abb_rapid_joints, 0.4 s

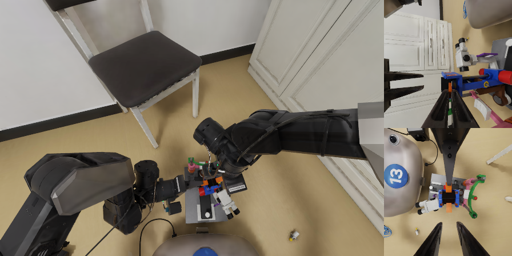R joints 46 128 -106 48 -24 -61, 331 -61 371, 2 -6 -100, 98 22 0, 24. L joints -26 141 -44 -85 -43 127, 316 16 311, 21 -93 -31, -7 30 -95, 5. Camera 230 40 823, 51 0 -86, -1 -100 0
T_ROB_R: MoveAbsJ [45.7,127.8,-106.2,48.1,-23.7,-60.8], vmax, fine, tool0;
T_ROB_R: g_MoveTo 23.5;
T_ROB_L: MoveAbsJ [-25.9,141.1,-43.8,-84.9,-43.3,127.0], vmax, fine, tool0;
T_ROB_L: g_MoveTo 4.5;

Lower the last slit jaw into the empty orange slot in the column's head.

T_ROB_R: g_MoveTo 22.7;
T_ROB_L: MoveAbsJ [-25.4,143.6,-45.4,-85.6,-43.9,127.7], vmax, fine, tool0;
T_ROB_L: g_MoveTo 0.0;
